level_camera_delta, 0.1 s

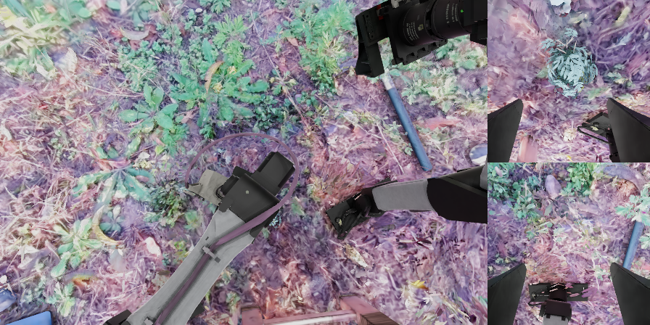R 250 457 279, -21 89 40, 90 1 44, 87. L 19 639 -5, -10 99 2, 41 2 91, 87. Camera 940, -1 99 17, 100 1 0

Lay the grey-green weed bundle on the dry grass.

R500500500 L515514502499499500500
